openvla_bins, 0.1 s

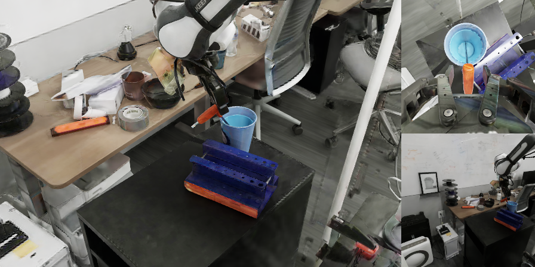R 43 -68 995, 32 69 65, 34 55 -76, 51. Camera 739, 0 -79 -61

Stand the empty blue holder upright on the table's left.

124 121 121 128 126 126 151
